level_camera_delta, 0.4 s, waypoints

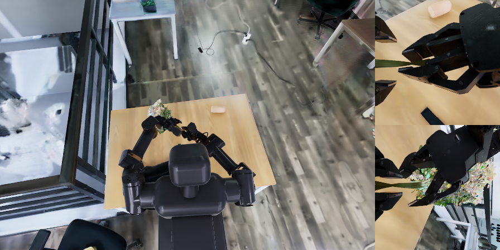R -60 1309 674, -70 41 58, 64 0 77, 22. L -89 1313 706, 45 84 30, -55 52 -65, 59. Camera 1469, -1 88 48, 100 1 0

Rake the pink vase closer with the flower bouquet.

R500500500500500500478 L413397434496484489501
